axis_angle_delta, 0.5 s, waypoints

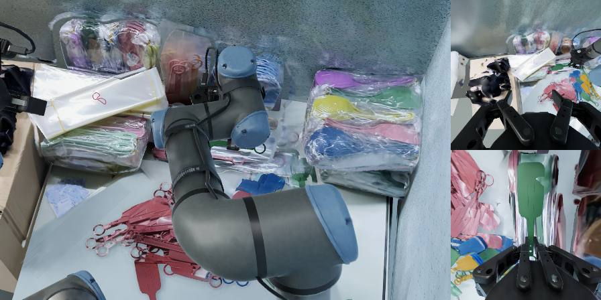R 589 -80 80, 0 0 -100, 99 12 0, 14. L 374 278 411, 47 -1 -88, 1 -100 2, 88. Camera -191 -268 1438, 48 13 -87, 26 -96 0

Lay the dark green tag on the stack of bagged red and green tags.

right position: 0.0 0.0 2.6; rotation: 0.41 -0.30 -0.86 0.1; gripper: 4.1
